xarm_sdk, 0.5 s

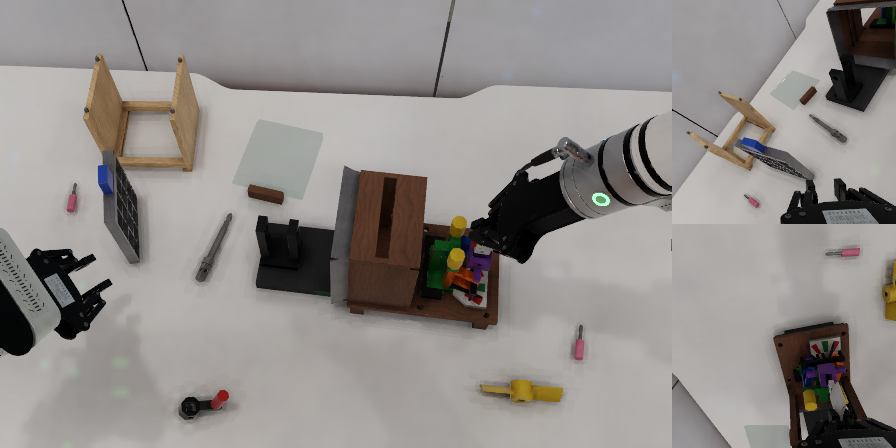R 414 -81 145, 12 48 -87, -97 23 0, 6. L 369 312 105, 65 -27 -71, -71 -56 -43, 25. Camera 94 51 776, 46 2 -89, 4 -100 0
right.set_servo_cartesian([414.0, -81.2, 145.4, -179.9, 29.8, -103.2])
right.set_gripper_position(84)
left.set_servo_cartesian([369.1, 312.2, 105.4, -148.8, -33.5, -70.1])
left.set_gripper_position(339)

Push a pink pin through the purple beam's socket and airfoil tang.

right.set_servo_cartesian([413.9, -81.1, 145.4, -179.9, 29.8, -103.2])
right.set_gripper_position(0)
left.set_servo_cartesian([400.9, 346.7, 92.8, -159.9, -37.4, -44.6])
left.set_gripper_position(334)
